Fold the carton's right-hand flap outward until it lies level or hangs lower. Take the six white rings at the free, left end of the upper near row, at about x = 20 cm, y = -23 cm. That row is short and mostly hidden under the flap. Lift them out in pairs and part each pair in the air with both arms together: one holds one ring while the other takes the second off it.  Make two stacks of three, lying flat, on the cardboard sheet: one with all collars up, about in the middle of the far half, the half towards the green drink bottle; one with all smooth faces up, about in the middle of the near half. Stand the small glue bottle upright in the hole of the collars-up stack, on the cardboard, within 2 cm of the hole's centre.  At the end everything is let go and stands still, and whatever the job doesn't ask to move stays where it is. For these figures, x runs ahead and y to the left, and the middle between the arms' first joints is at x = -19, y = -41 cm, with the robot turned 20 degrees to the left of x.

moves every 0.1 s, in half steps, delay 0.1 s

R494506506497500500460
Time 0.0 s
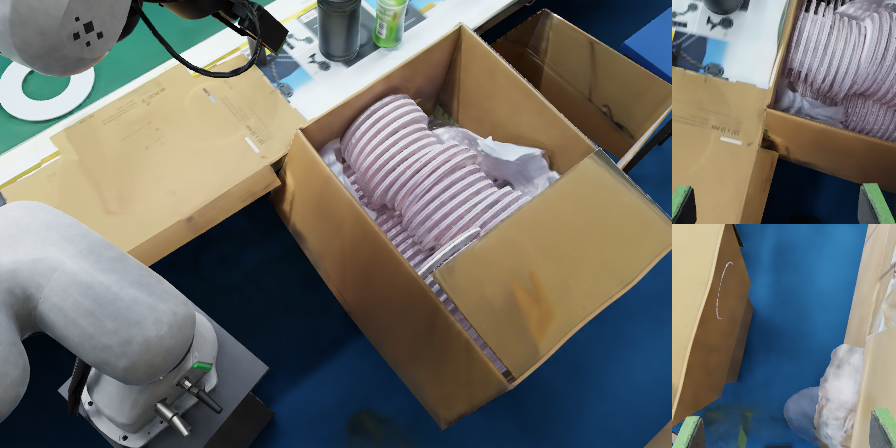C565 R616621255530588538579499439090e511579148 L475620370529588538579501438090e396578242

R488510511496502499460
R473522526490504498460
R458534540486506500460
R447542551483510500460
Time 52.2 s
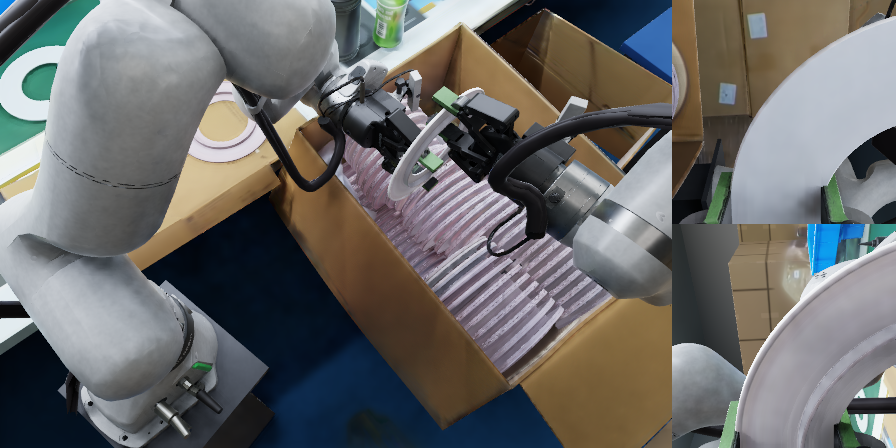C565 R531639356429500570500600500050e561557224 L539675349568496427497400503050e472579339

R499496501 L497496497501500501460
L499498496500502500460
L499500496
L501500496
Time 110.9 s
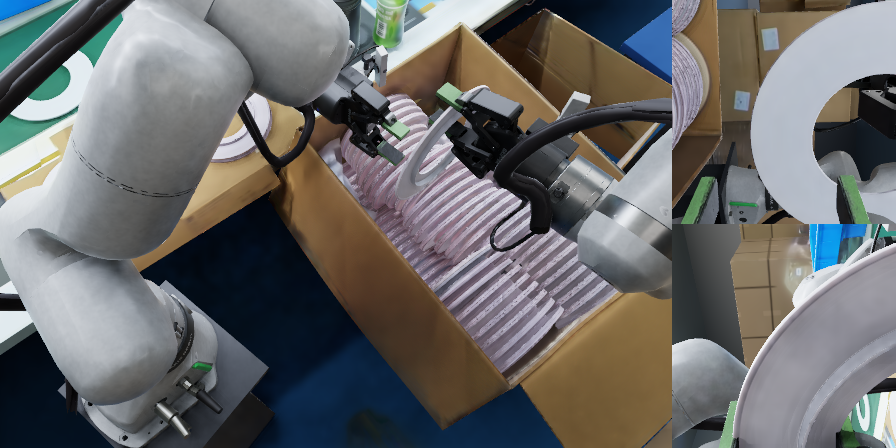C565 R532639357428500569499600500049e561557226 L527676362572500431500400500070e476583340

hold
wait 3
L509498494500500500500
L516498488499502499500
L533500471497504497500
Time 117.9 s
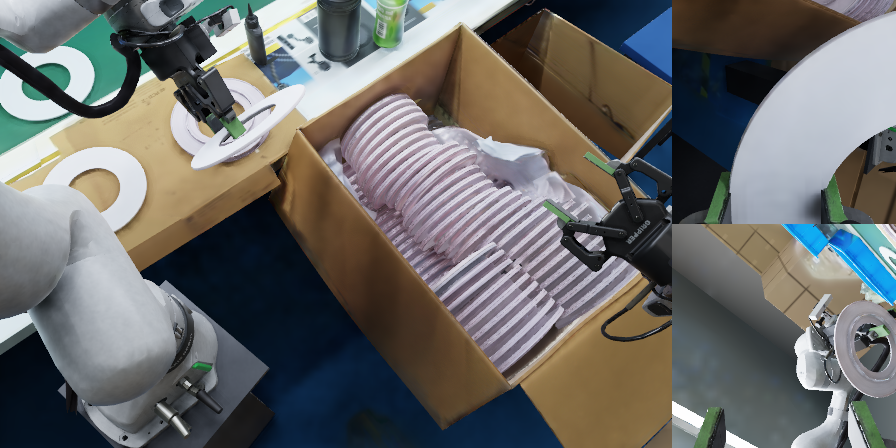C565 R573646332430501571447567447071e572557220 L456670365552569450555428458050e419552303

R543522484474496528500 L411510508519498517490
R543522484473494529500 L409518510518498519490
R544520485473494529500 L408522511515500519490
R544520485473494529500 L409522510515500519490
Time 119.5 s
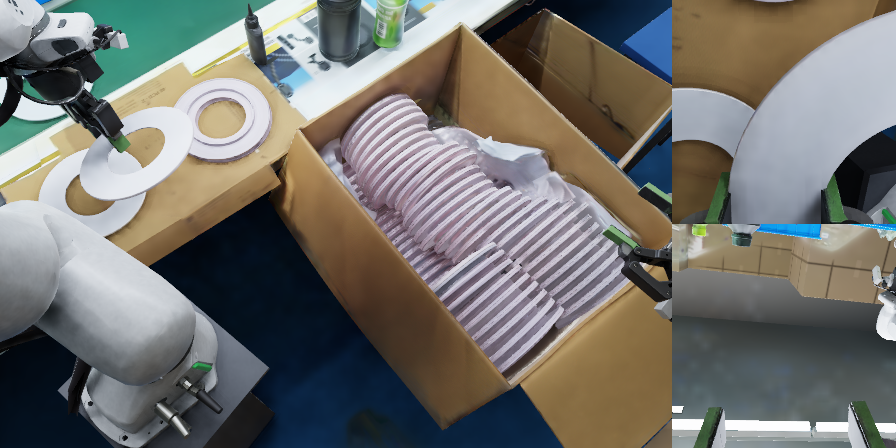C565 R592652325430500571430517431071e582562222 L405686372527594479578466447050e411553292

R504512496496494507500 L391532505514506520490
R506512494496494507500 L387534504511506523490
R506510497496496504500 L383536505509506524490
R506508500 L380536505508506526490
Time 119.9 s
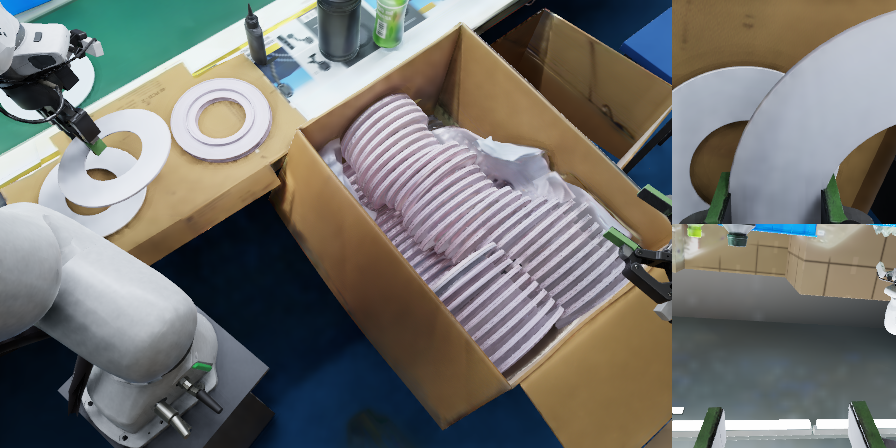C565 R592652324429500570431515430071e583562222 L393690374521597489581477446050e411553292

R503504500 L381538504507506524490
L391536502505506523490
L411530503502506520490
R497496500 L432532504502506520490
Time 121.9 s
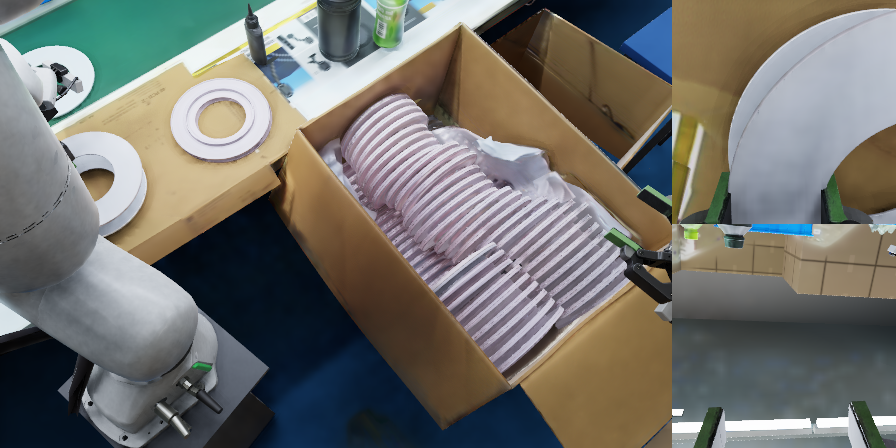C565 R592653324428500569431513429071e584563223 L373705375501600501583499444050e426555318

L487498504
L493498504
hold
hold
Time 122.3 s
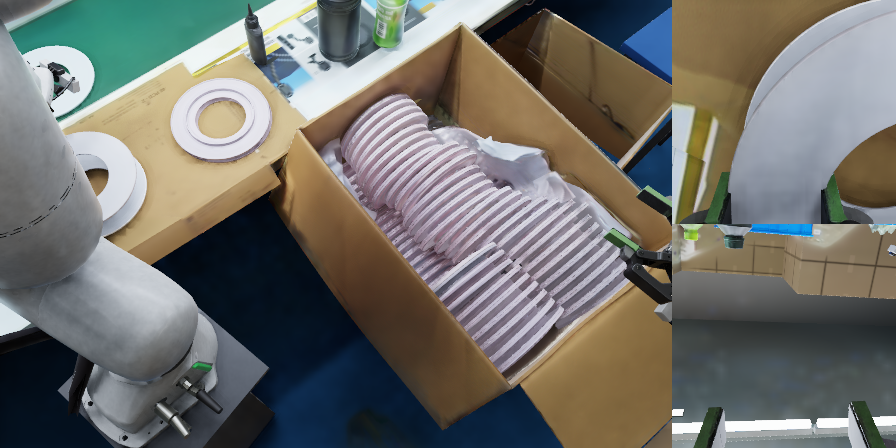C565 R592653324428500569431513429071e584563223 L370705376499600500583501444050e427555320

L506500500
L506500500
L506500500
L506500500
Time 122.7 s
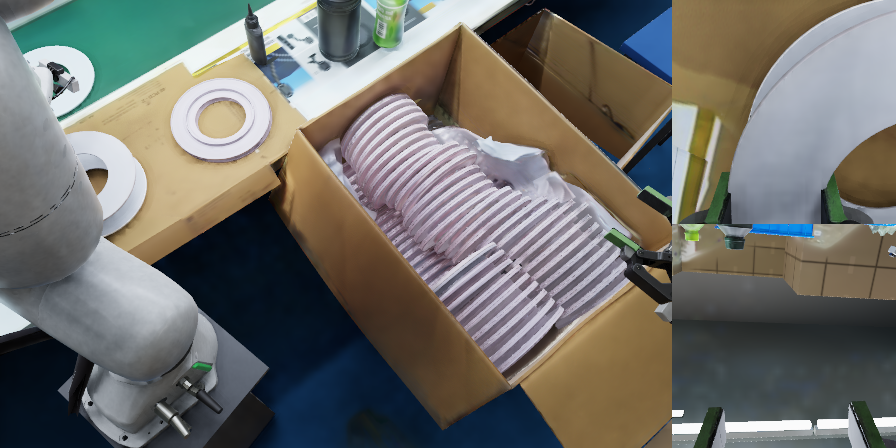C565 R592653324428500570431513429071e584563223 L370705376499600500583501444050e427556320

L504500499
L504500499
hold
hold
hold
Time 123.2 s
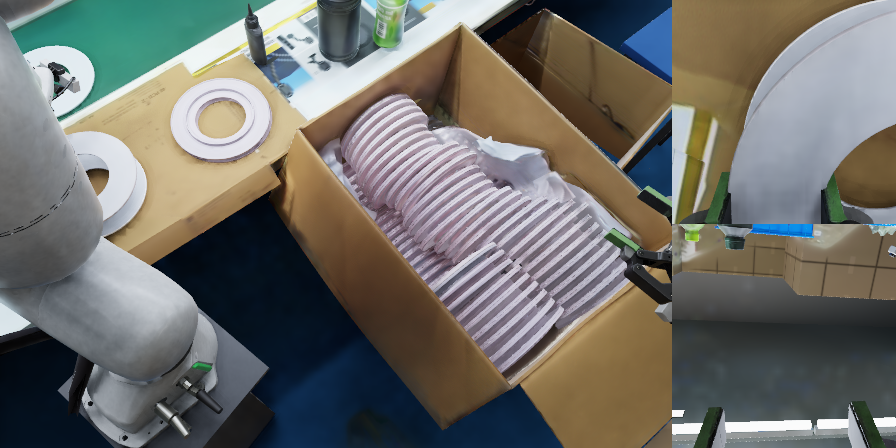C565 R592653324428500570431513429071e584563223 L371705376500600500583500444050e427556320

hold
L503508500
L504518499
L501532496
L496544490
L489544488497500506490
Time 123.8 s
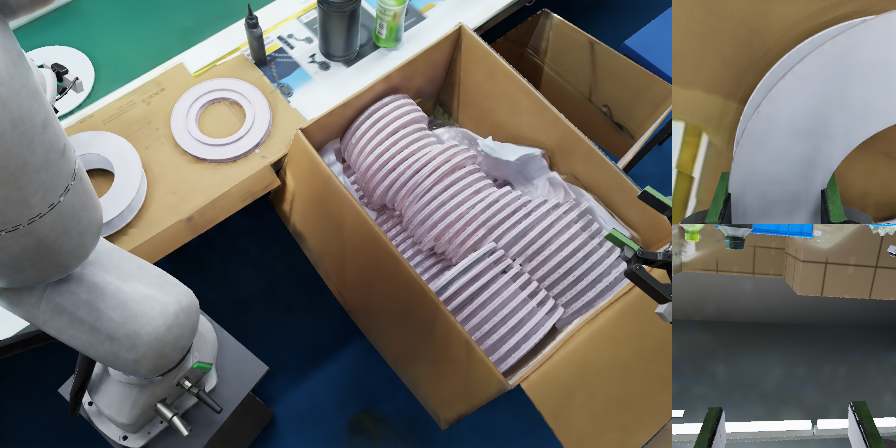C565 R592653324428500570431513429071e584563223 L373707376503600502583498444050e427556322

L483540491494500508490
L480530494496500510490
L482522498497500508490
L482514498498500507490
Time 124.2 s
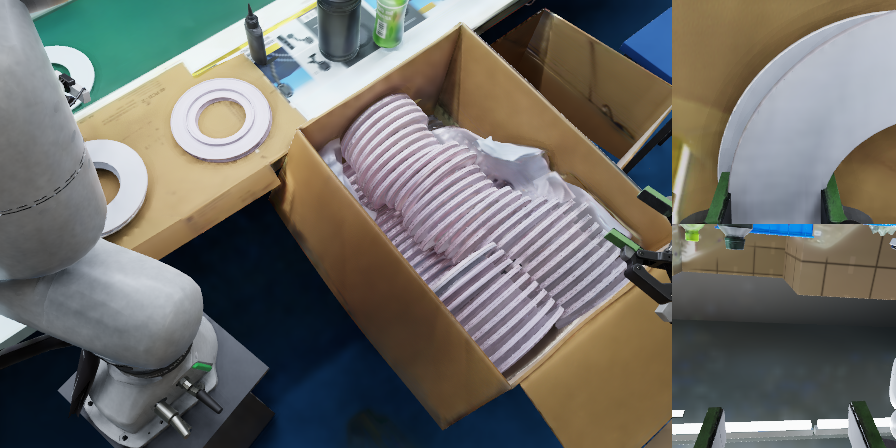C565 R592653324428500570431513429071e584563223 L374712375503600501583498444050e429559327

L482508498500502506490
L483504497
L484504498
L487504498
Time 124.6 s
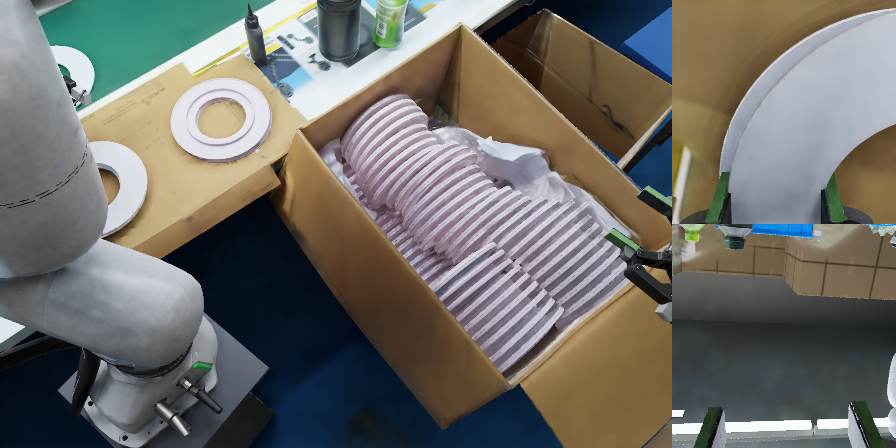C565 R592653324428500570431513429071e584563223 L373713375502600501583498444050e429559329

L490504498
L493504496499500504520
L496504496497500503520
L499502499499500501520
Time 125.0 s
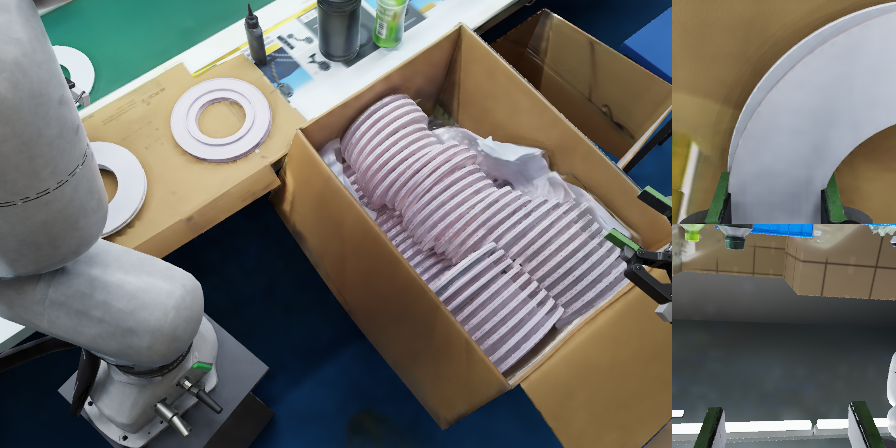C565 R592653324428500570431513429071e584563223 L371713375500600501583500443056e429560330

L500500500500500500513
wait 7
L503480500
L503460500
L520422495499500499460
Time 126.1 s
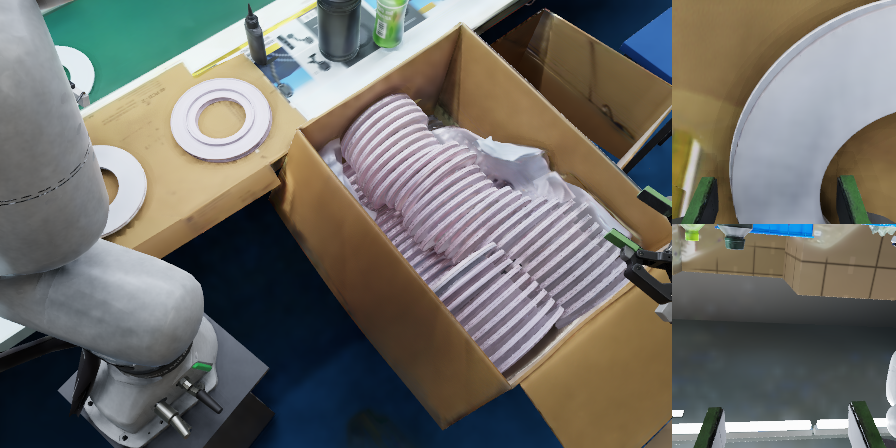C565 R592653324428500570431513429071e584563223 L370712375499600500582501443070e429559327

L547392491499500496460
L598382481500500486460e344454203
L643384467502500479469e333474175
L629406467506500477486e352490215
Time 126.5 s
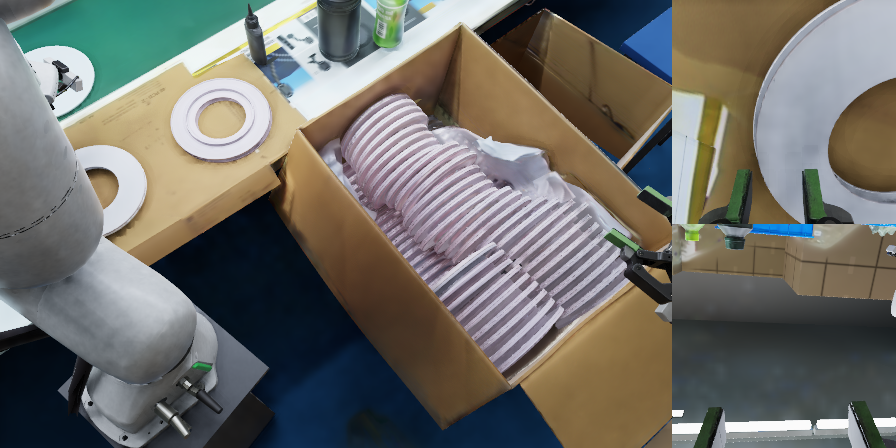C565 R592653324428500570431513429071e584563223 L373702374495600492581499442027e423555311

L635392467510500482491e379512216
L632382470512500483500
L625400468509502486500
L612424464504504490500
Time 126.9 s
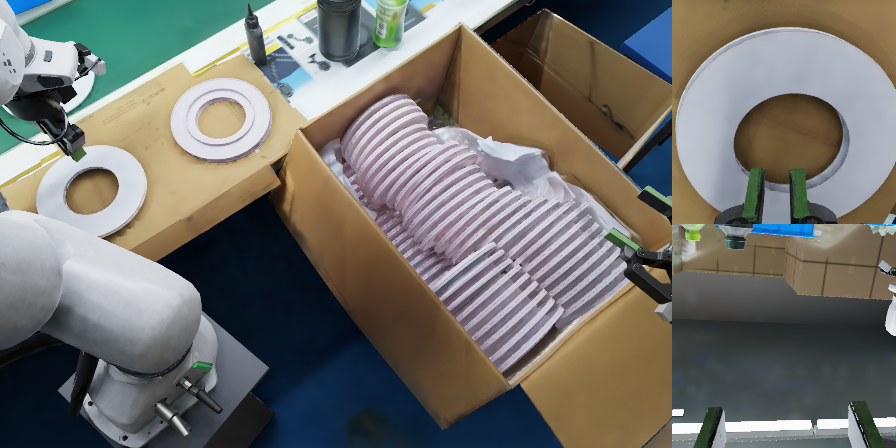C565 R592653324428500570431513429071e584563223 L389689372503600493580493441019e411554285

L584452466
L578478463497502500500
L580494462494502500500
L584500460493502498500
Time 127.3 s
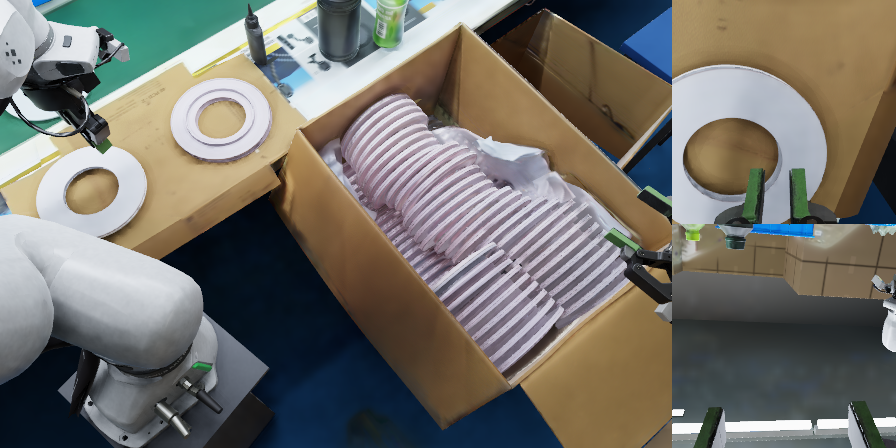C565 R592653324428500570431513429071e584563223 L404682369508600494578490438019e408557270

L595502461494502497500
L604498464494500494500
L607496464494500494500
L608496462493500493500
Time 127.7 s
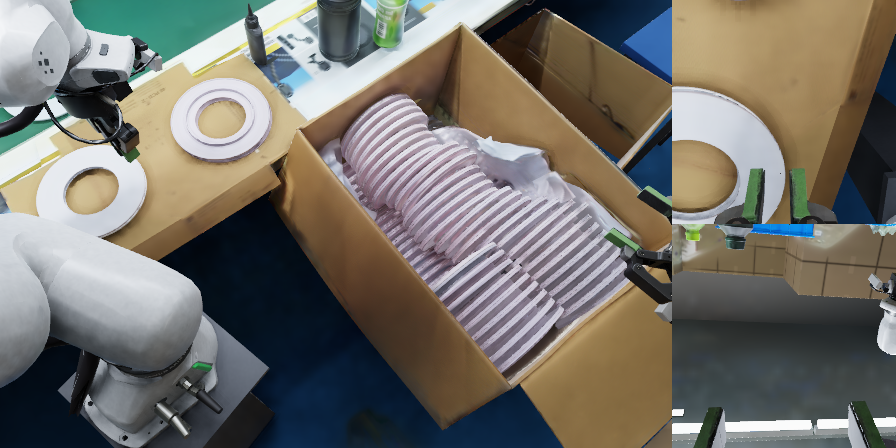C565 R592653324428500570431513429071e584563223 L418683365509599491576487436019e407558269

L607496461493500493500
L604496461493500493500
L603496462493500493500
L604496461494500494500
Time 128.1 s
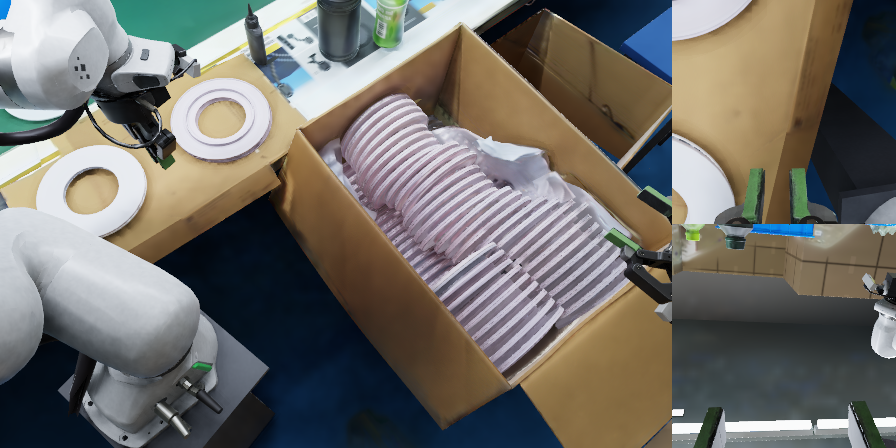C565 R592653324428500570431513429071e584563223 L432684362511599487574483435019e405558270

L603496462494500494500e465514498
L603498462494500494500e466512505
L604498464494500491500
L602498465496500493500
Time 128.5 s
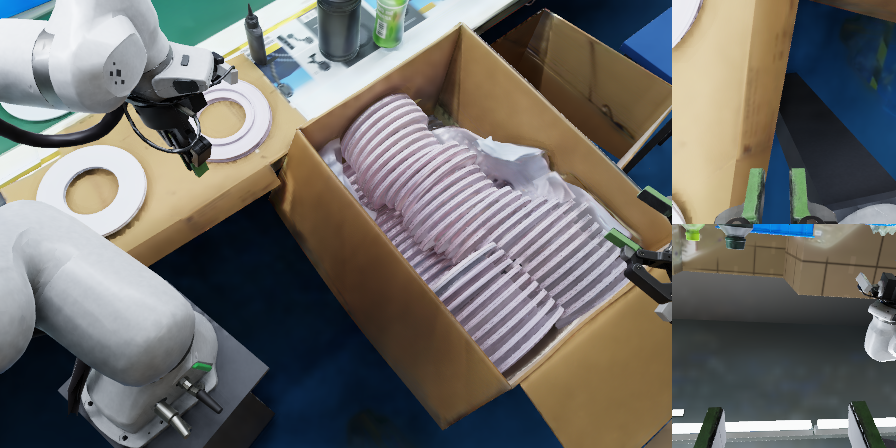C565 R592653324428500570431513429071e584563223 L445684359513598484572479434019e404558273

L601500466496500493500
L601502466496500493500
L597504468494500494500
L597508468494500497500
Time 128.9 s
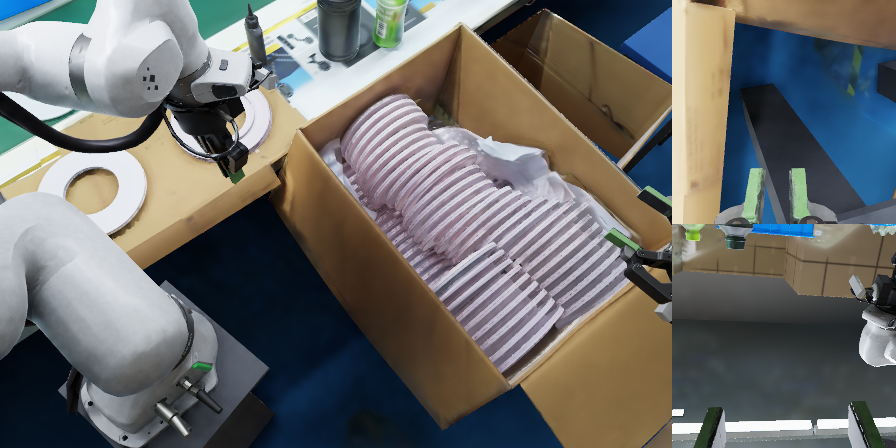C565 R592653324428500570431513429071e584563223 L462684355518597481569474432019e402557278

L594512471493500498500
L591514473494500500500
L590516475493502501500
L590516478493502501500
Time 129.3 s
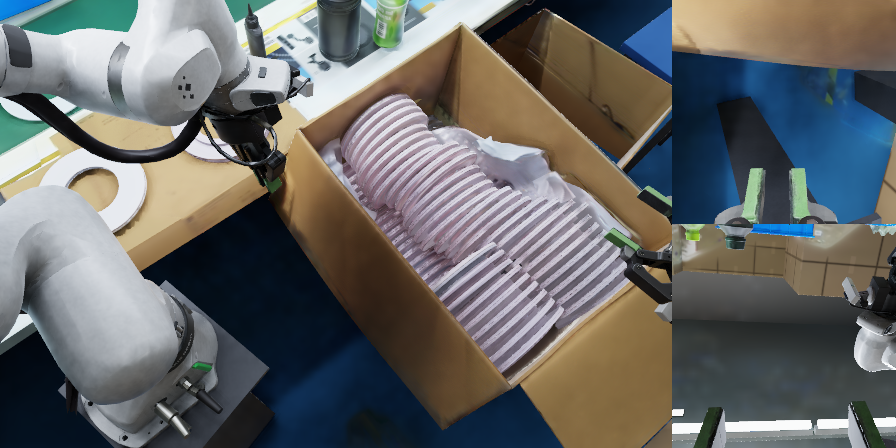C565 R592653324428500570431513429071e584563223 L475684351522595479566470431019e402556284

L589514480493502501500
L589512483493500501500
L591512482493500501500
L589514483494500503500
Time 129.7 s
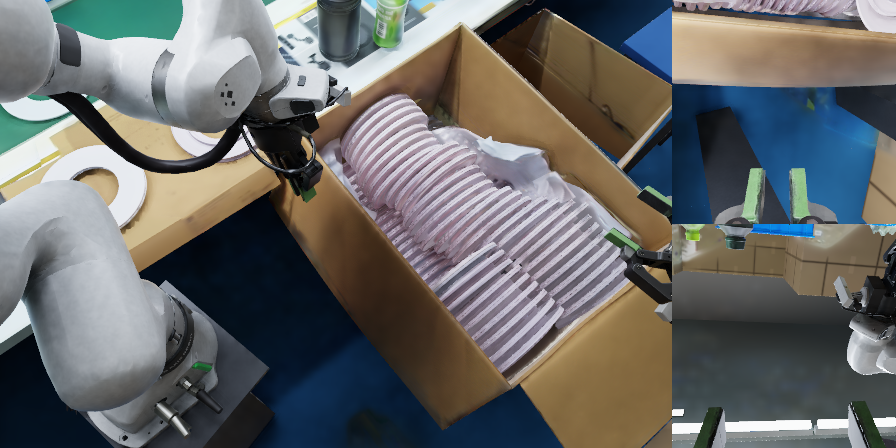C565 R592653324428500570431513429071e584563223 L489685347524594475563466431019e408554292

L589514483494502503500
L591514485494502503500
L589514486493504501500
L591516487493504501500
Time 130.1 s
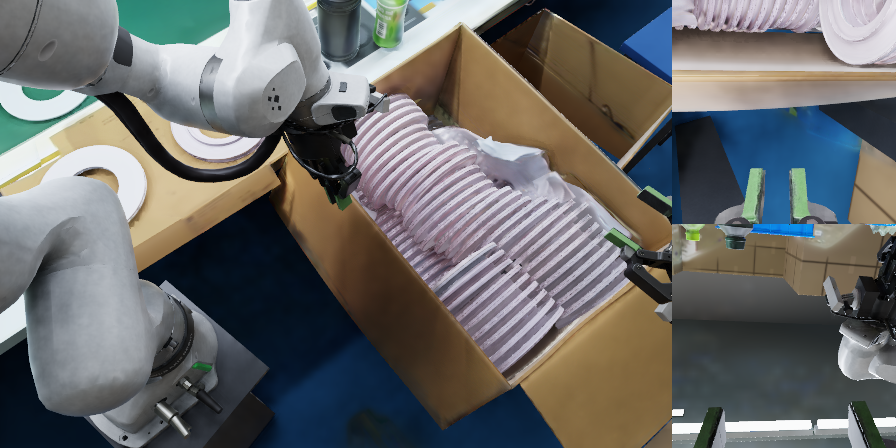C565 R592653324428500570431513429071e584563223 L503685343526593472562462431019e417552299

L591518487494506500500
L588518490496506501500
L588518490497506500500
L591518490496506499500
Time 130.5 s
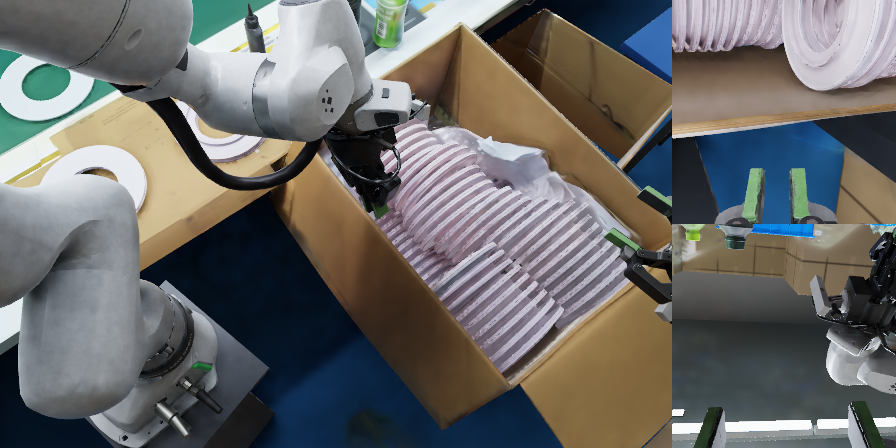C565 R592653324428500570431513429071e584563223 L519686339527591468559458431019e431551303

L588518490496506499500
L589518489494506500500
L589516486494506500500
L591516482494508500500
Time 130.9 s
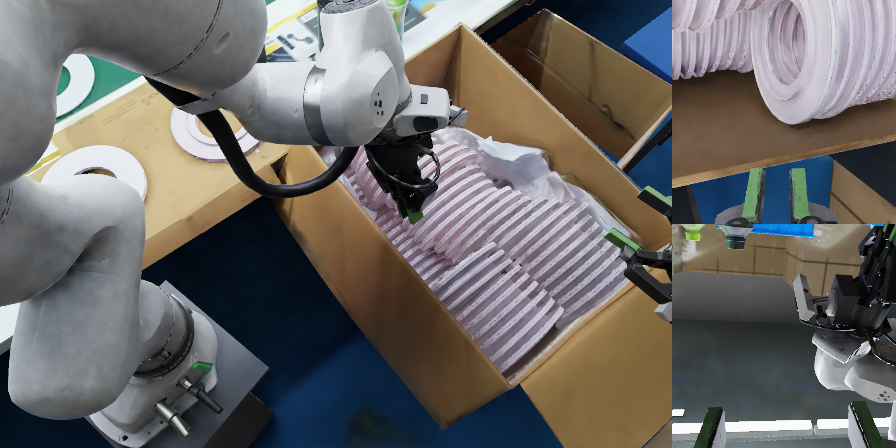C565 R592653324428500570431513429071e584563223 L533687337530589466557455431019e443552303

L592516480494508500500
L588522479494508500500
L584528477493508498500
L564544477494506500500
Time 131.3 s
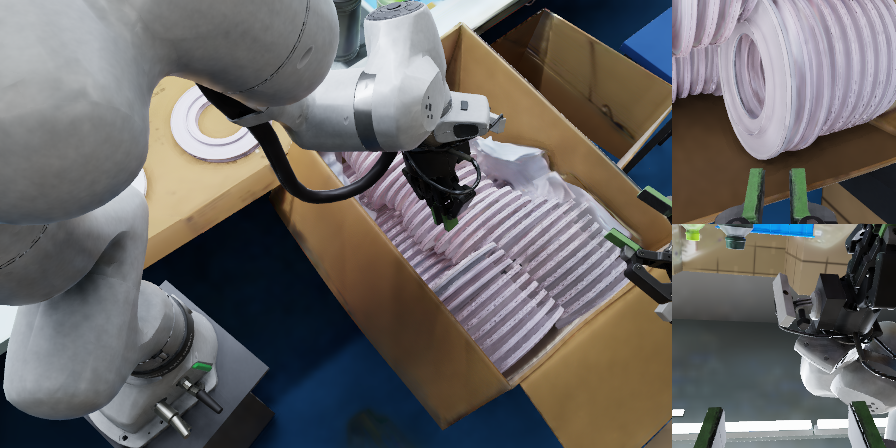C565 R592653324428500570431513429071e584563223 L546688334531588464553452430019e456555302

L543554478494506503500
L527558479496504504500
L514542486
L510534487
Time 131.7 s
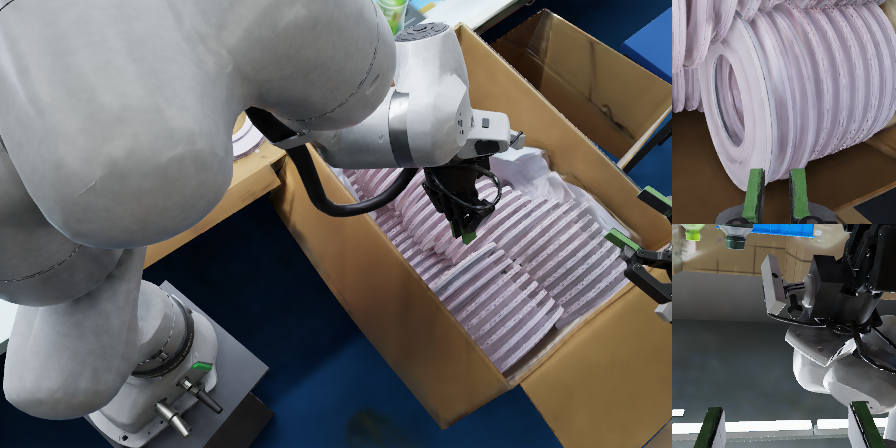C565 R592653324428500570431513429071e584563223 L552695331530587462553452430019e464558301

L509528489
L509526489
L507526490
L506524492497502500500
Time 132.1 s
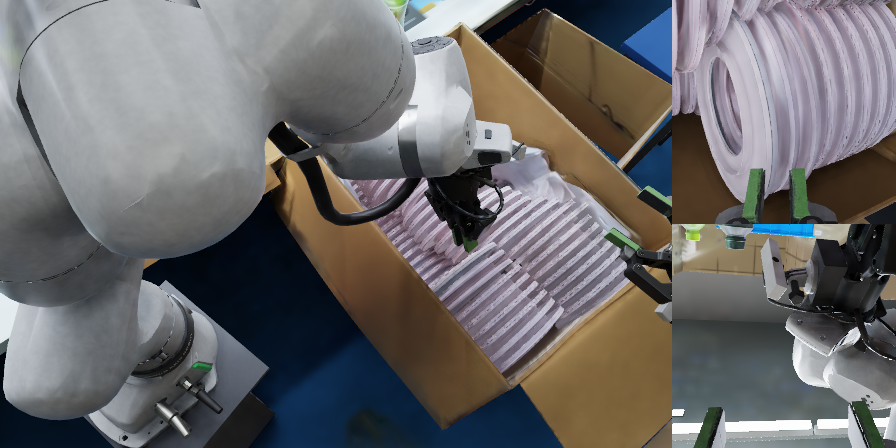C565 R592653324428500570431513429071e584563223 L553699330530587461552451430018e469560300

L506524494
L506524494
L506524494
L503518497
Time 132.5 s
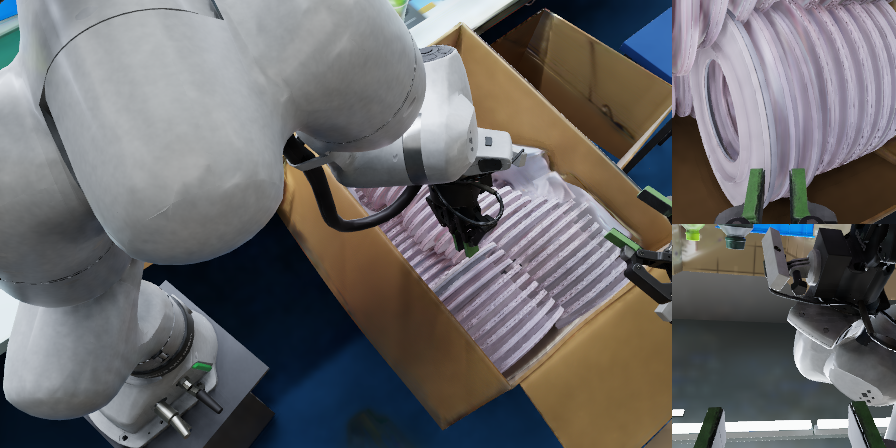C565 R592653324428500570431513429071e584563223 L554701329530587461552451430018e471561300

L501514499
L500508503
L500506503
L500504503
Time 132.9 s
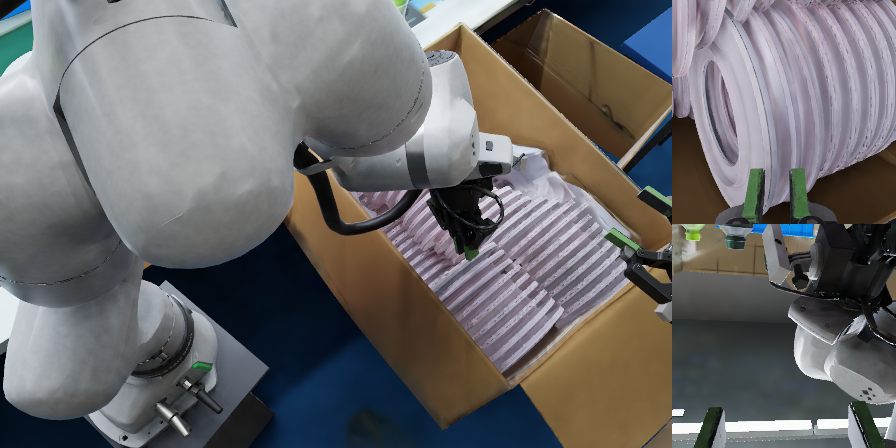C565 R592653324428500570431513429071e584563223 L554703328530587461552451430018e473562300

L500504503
L499504501
L500504500
hold
hold
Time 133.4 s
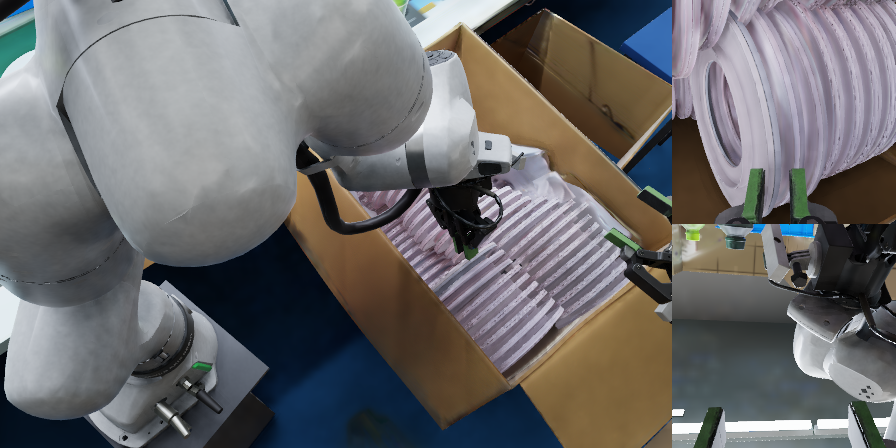C565 R592653324428500570431513429071e584563223 L554703329530587461552451430018e473562300

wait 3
L500502497
L500506497
L503514494
L502522493
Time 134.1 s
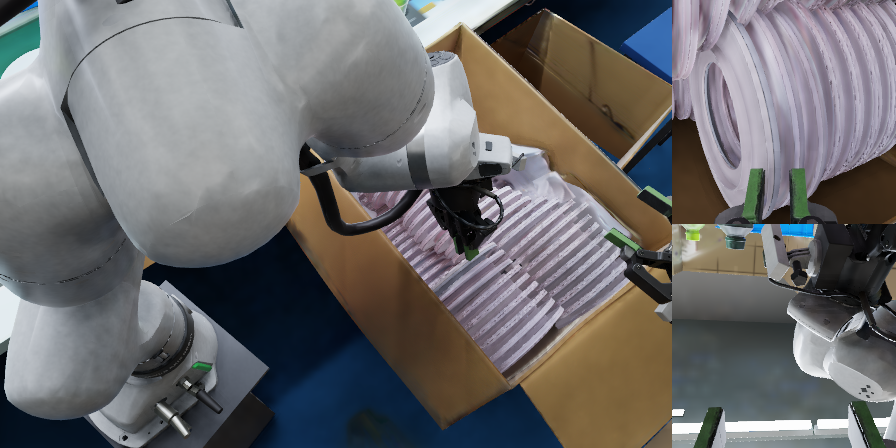C565 R592653324428500570431513429071e584563223 L554704328530587460552451430018e474562300

L504528493
L504530493
L506530497
L504528499
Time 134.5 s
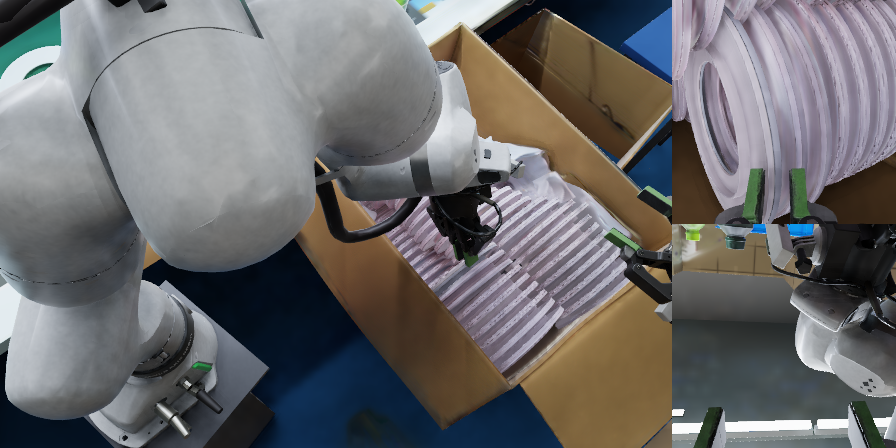C565 R592653324428500570431513429071e584563223 L555708326530586459552450431018e477564300

L503524503506500503500
L500522506513500507500
L500516508525500515500
L498512507534500523500
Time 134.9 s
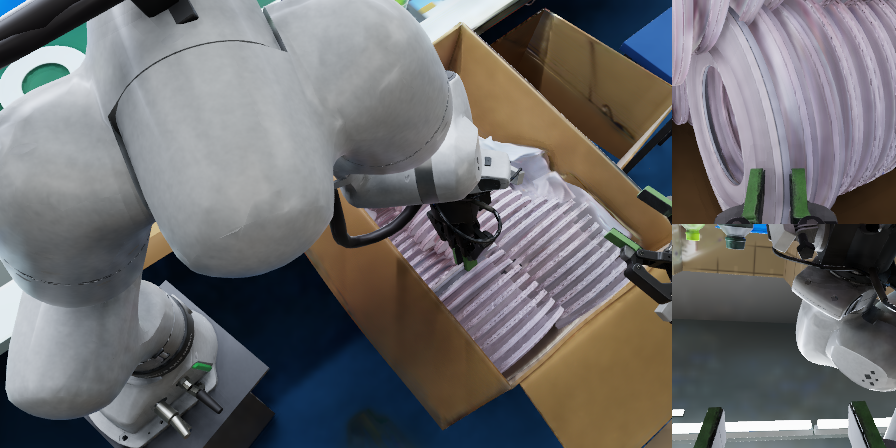C565 R592653324428500570431513429071e584563223 L555711327529588461552452430018e479566300

L496510504540500530500
L493510504545500532500
L490512510546498533500
L486514514546498533500
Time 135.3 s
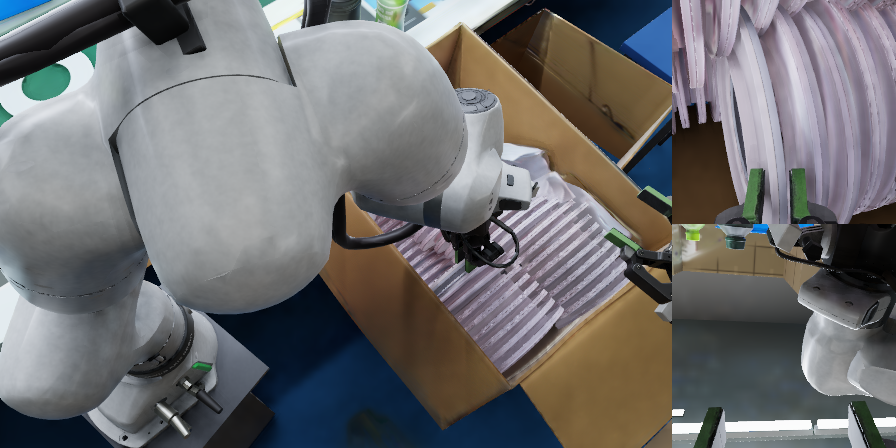C565 R592653324428500570431513429071e584563223 L556712327516596477556472422018e480566294

L487514515542498529500
L491512514536498523500
L498506516527498513500
L501500516518500507500
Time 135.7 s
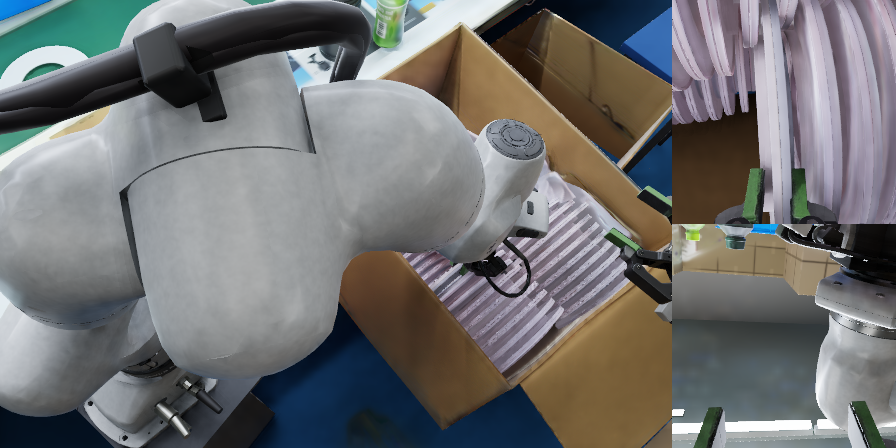C565 R592653324428500570431513429071e584563223 L554715327501600495559495420018e483568286

L501496516514500503500
L501492516510498502500
L501490513510498502481
L503490511510498502481
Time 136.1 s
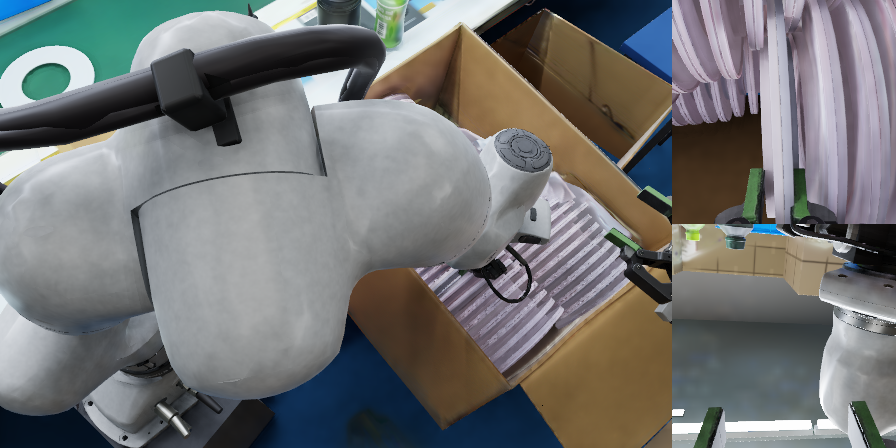C565 R592653324428500570431513429071e584563223 L554716328500600497559497419017e484569284

L501492507508500500482
L500494506506500500490
L500494508504500499490
L500494508501500499490
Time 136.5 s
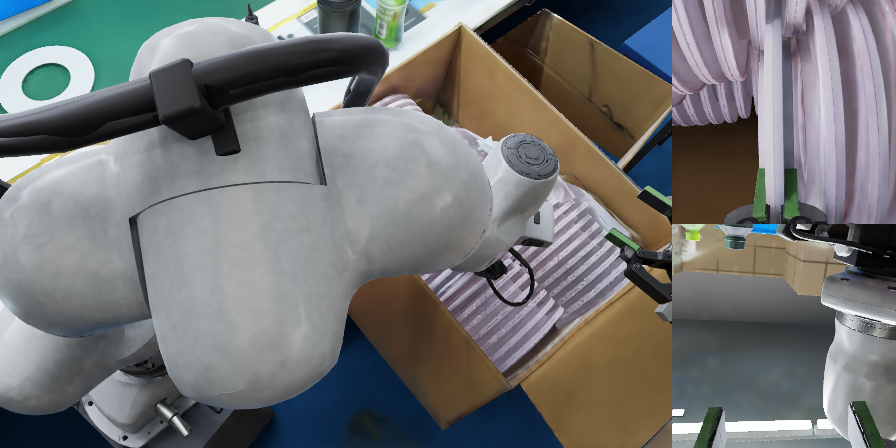C565 R592653324428500570431513429071e584563223 L554715328499600500559500419010e484569283

L498494507
L498496507
L499496504
L500496503
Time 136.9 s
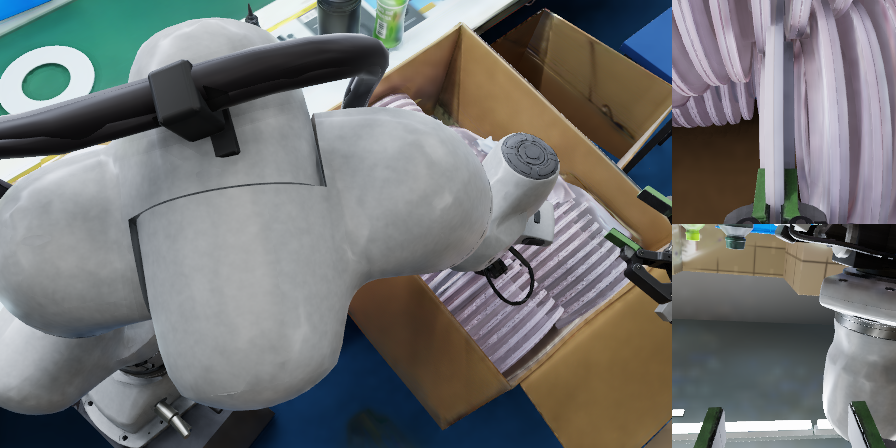C565 R592653324428500570431513429071e584563223 L554715328499600500559501419010e483569283

L499496501
hold
L501482501
L503468503
L507438504
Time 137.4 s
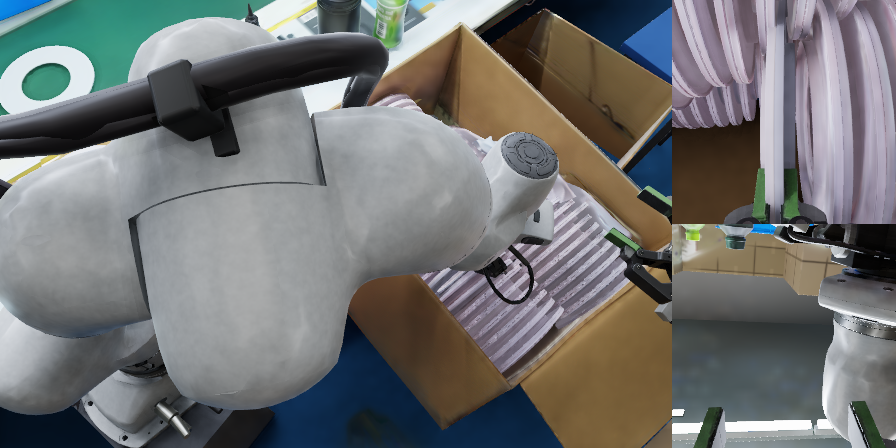C565 R592653324428500570431513429071e584563223 L554715329499600501559501419010e482568283

L511412503
L511412503
L508402503494498497490
L506406494492498500490
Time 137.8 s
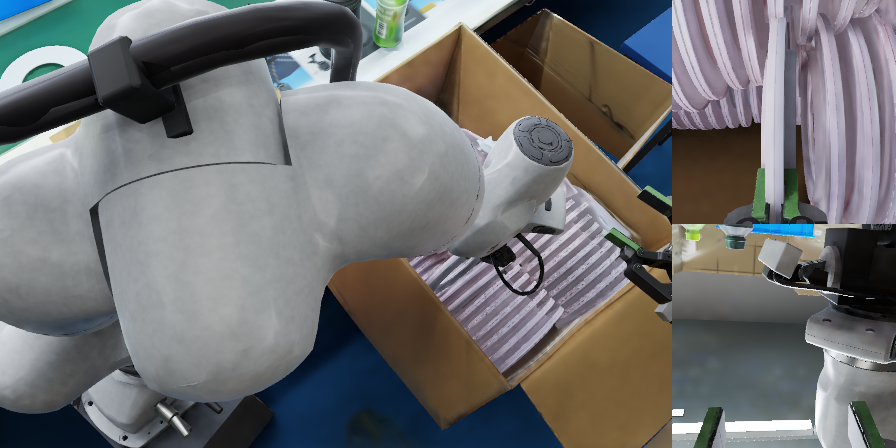C565 R592653324428500570431513429071e584563223 L556706332500600503558503419010e478565284

L507404487493498501490
L506400483493498501490
L505396482493498501490
L503392483493498501490
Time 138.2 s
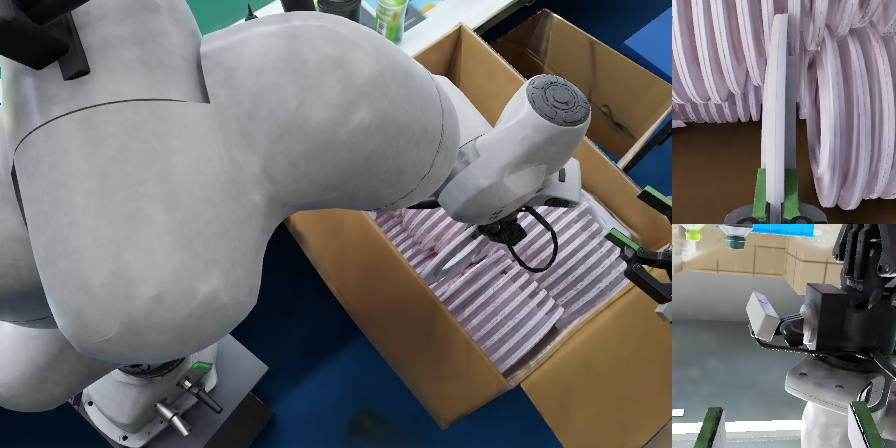C565 R592653324428500570431513429071e584563223 L556693335501600504559502419010e470560288

L500416480491500503490
R496500504 L492418483491500503490
R491500508 L485416487493498504490
R487500513 L482406490493498504490
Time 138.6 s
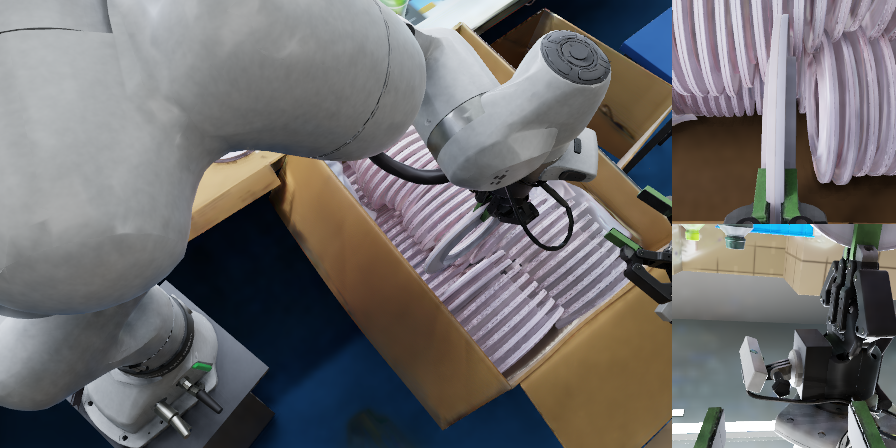C565 R592653324428500570431513429071e584563223 L556680337502600504559502420010e460556293

R488500511 L488422484491498503490
R483500519 L478422491491496503490
R477502528 L467422501493494504490
R468502536 L459416509493492504490
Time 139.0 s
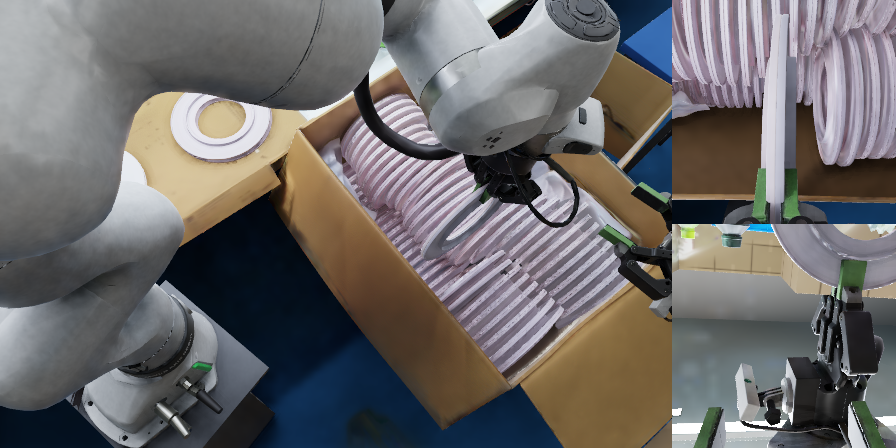C565 R590652326428499569432513428071e583563224 L553669340501600503561502421010e450553300

R473504532 L469428502493492501490
R471506533 L466424508493492501490
R470506535 L462422512493490501490
R467506540 L456416518494490503490
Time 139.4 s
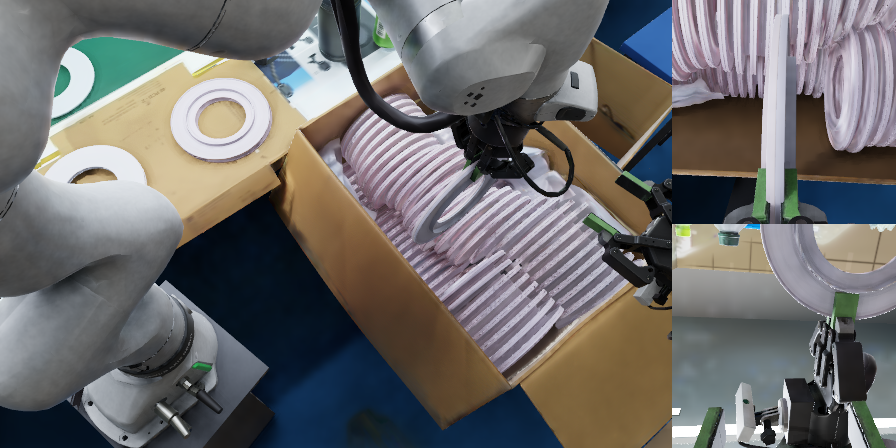C565 R586652330427499569432513428071e582563225 L548662344501600503564501423010e442552305

R473506532 L466426508494492503490
R471506533 L466420508496492501490
R470504535 L463416511496492501490
R467504540 L457410516497490503490
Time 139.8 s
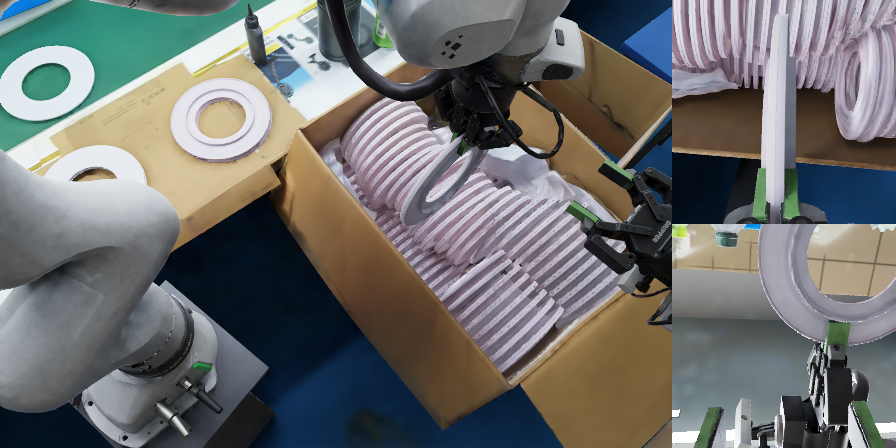C565 R581652334427499569432513428071e580563227 L542653350501600502568500426010e434552309

R473506535 L466422508497492503490
R464506543 L467424506497494503490
R458506552 L469426505497494503490
R448504561 L477440497497496503490
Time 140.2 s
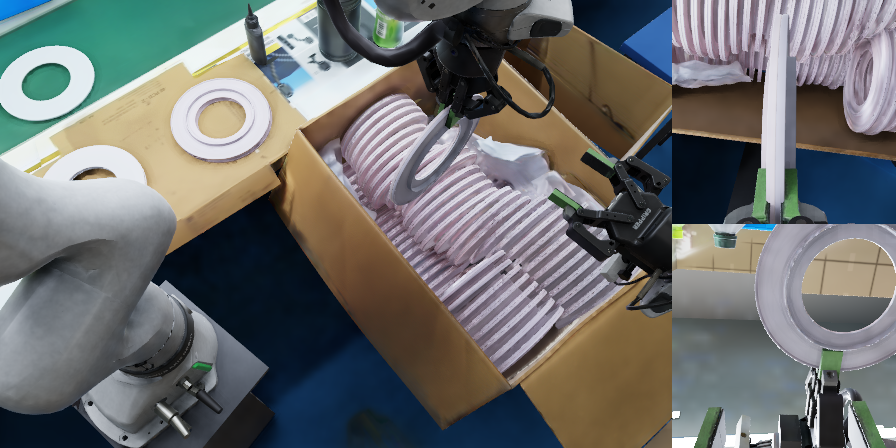C565 R575652339428499569431513428071e579563228 L537645355502600501571500429010e427553311

R441506568 L486454488
R441506571 L493468481
R449506568 L498476477
R464506557 L498478477
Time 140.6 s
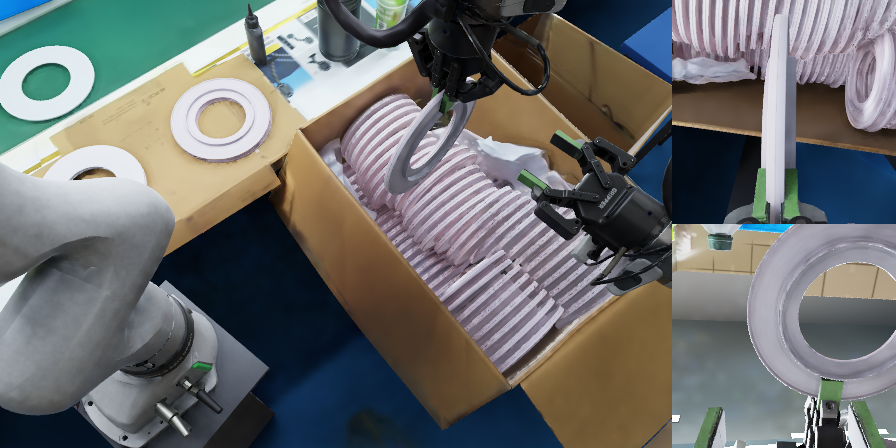C565 R566652347428500569431513428071e576563231 L535641357502600501572499430010e424553312

R474506550 L498478477
R482504545 L499480482
R485504542 L500484489
R487504538 L500492494
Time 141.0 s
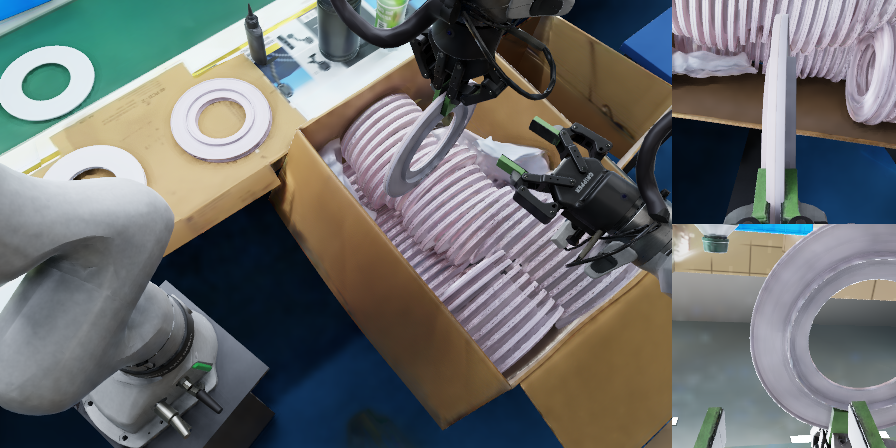C565 R560653352428500569432513428071e575564233 L535639355500600501571500430010e424553311

R488504534
R491504531
R492504530 L500502497
R492502530 L501502496
